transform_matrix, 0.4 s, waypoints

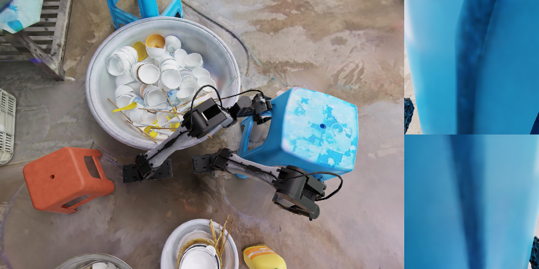R -123 -581 272, 61 -78 -11, -78 -62 5, 94. L 221 -458 289, 4 -100 -9, -99 -3 -10, 94. Camera -105 -18 1129, 27 -10 -96, -14 -99 6
right matrix: 0.106 -0.783 0.613 -0.123 -0.060 -0.621 -0.782 -0.581 0.993 0.046 -0.113 0.272; gripper: 0.094
left matrix: -0.097 -0.995 0.037 0.221 -0.093 -0.028 -0.995 -0.458 0.991 -0.100 -0.090 0.289; gripper: 0.094

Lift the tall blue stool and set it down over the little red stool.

right matrix: 0.127 -0.799 0.588 -0.125 -0.047 -0.597 -0.801 -0.595 0.991 0.074 -0.113 0.272; gripper: 0.089
left matrix: -0.063 -0.996 0.068 0.227 -0.135 -0.059 -0.989 -0.463 0.989 -0.072 -0.130 0.276; gripper: 0.089
